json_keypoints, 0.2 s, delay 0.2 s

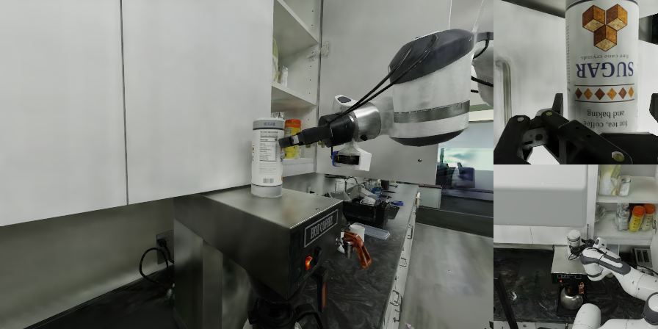R 539 147 569, 62 74 -27, -77 64 -1, 88. Camera 232 460 551, 81 -59 -7, -59 -81 1
{"arm": {"points": [464.5, 57.9, 601.6, 580.1, 112.2, 569.8, 496.9, 181.3, 569.2]}}

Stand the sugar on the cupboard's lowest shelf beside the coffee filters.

{"arm": {"points": [483.5, 70.6, 597.1, 599.2, 123.5, 563.6, 517.0, 193.5, 564.1]}}
